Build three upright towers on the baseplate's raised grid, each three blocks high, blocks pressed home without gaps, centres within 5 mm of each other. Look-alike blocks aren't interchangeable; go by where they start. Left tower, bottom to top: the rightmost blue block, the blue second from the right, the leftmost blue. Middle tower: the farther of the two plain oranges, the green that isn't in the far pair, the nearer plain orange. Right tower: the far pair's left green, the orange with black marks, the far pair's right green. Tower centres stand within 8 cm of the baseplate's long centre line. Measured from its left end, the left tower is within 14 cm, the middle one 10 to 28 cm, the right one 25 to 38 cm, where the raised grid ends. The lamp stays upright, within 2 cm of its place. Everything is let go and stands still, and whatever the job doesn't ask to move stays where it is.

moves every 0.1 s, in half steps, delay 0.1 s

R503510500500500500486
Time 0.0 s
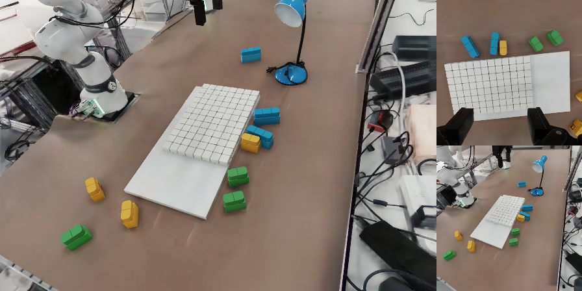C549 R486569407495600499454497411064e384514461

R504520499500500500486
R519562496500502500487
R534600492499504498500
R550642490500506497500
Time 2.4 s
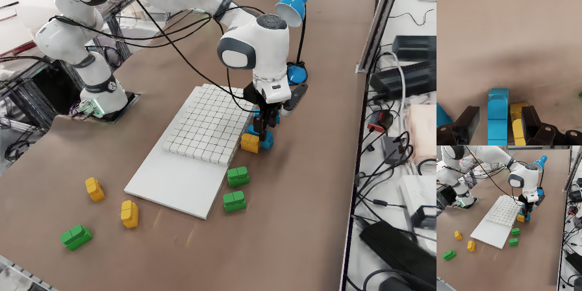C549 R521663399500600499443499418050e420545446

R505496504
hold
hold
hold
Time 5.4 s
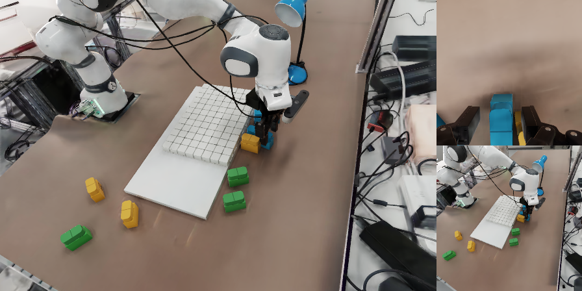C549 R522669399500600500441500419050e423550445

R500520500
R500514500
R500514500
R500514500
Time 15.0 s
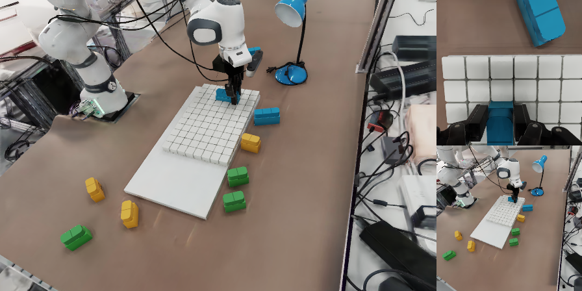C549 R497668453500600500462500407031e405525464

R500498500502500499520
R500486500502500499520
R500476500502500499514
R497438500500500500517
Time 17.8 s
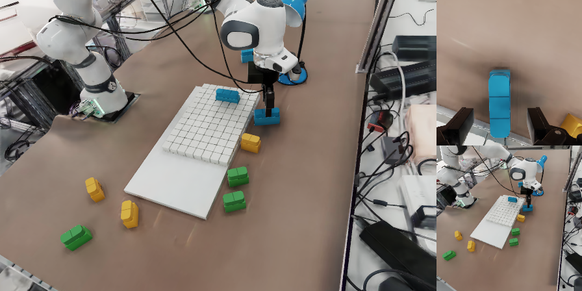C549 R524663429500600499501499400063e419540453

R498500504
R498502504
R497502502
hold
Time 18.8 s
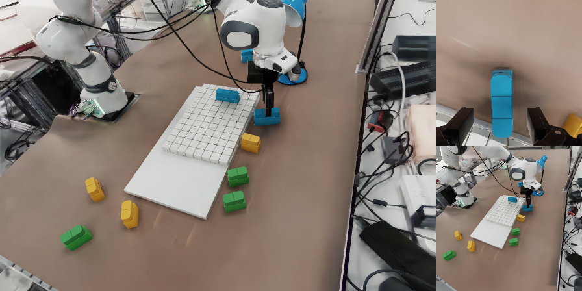C549 R523664430500600500500500400063e419540453

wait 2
R502510499
R504524499
R506544498499498498500
R509560498
R512566496
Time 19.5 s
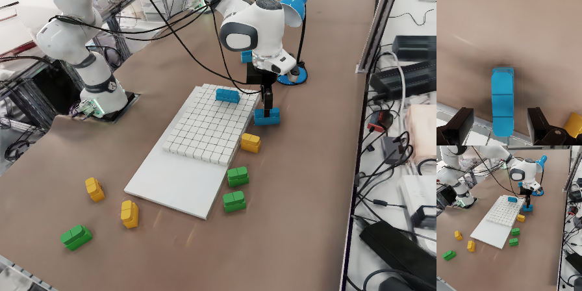C549 R522666430499600501500501400063e419540453

R514568495
R515552494
R517538492
R517522492496498498482
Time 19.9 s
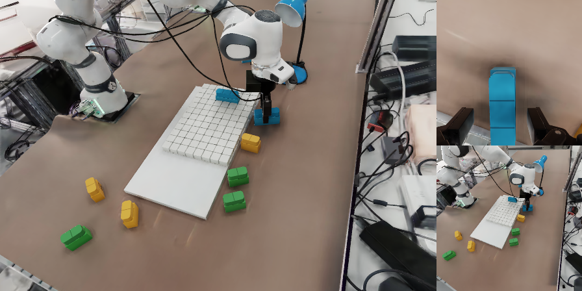C549 R522673431499600501501501400063e421543453

R518514491496498498482
R518512491496500498483
R518512491496500498495
R517512492
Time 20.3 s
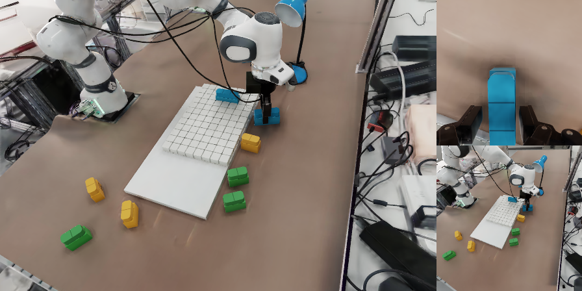C549 R522674430500600501501501400045e422544452

R515512494
R514508495
R509504496
R505500496
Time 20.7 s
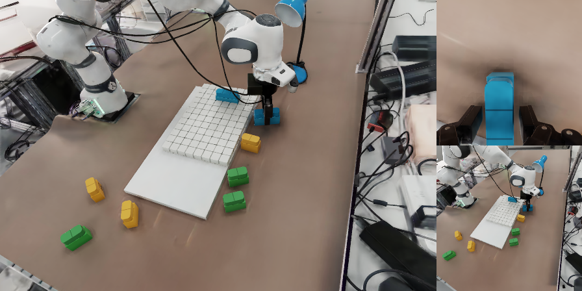C549 R523675430500600501501501400045e422545452

hold
R496496498
R494496499500502503460
R496496501501502502460
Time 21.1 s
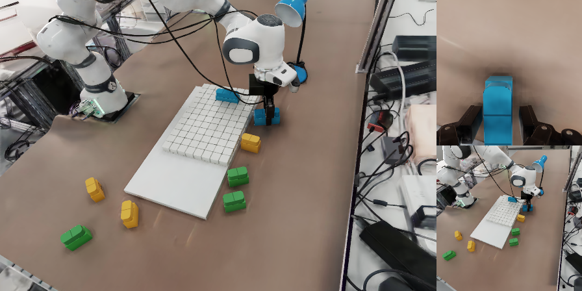C549 R524676429501600500502500400044e423546452

R494496502501502502460
R494496502501502502469
R494486502501502502470
R494474502501500502470
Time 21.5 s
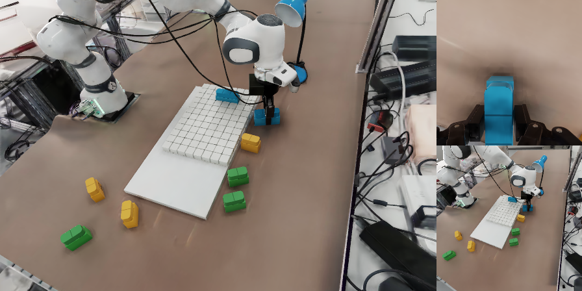C549 R524675429500600500501500400031e423545453

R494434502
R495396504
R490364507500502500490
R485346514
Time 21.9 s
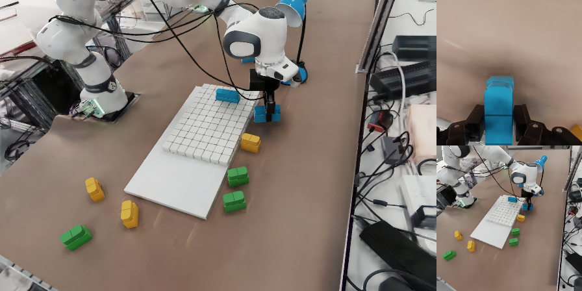C549 R525668428500600499501499400031e421543453

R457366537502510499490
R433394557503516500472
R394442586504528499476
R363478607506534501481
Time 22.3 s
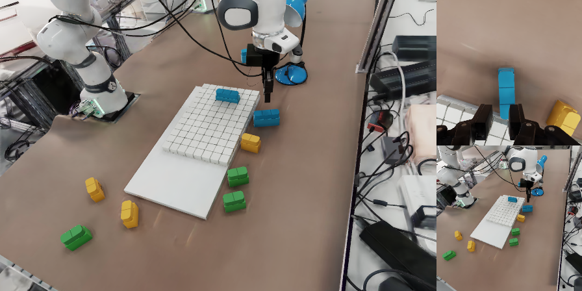C549 R522648431500600497495497400018e414533457

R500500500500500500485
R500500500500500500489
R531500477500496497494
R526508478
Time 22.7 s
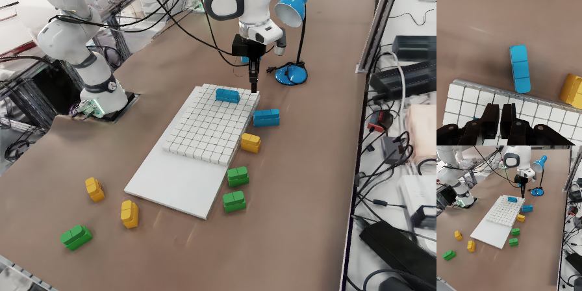C549 R514645437498600497486496401002e407526460

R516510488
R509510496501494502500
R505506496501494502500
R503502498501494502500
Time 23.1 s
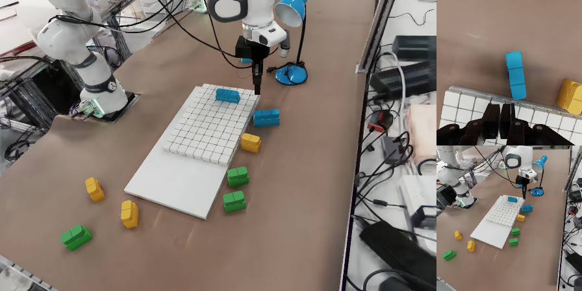C549 R516646435498600496486496401001e409528460

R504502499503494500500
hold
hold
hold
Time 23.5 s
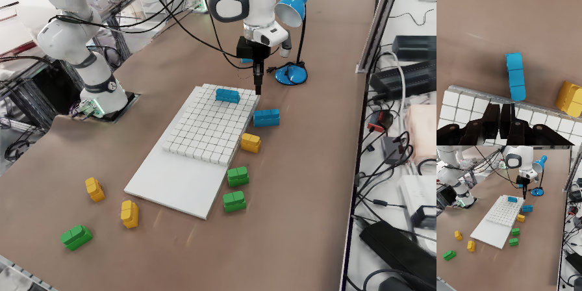C549 R517646435498600496488496401001e409529459

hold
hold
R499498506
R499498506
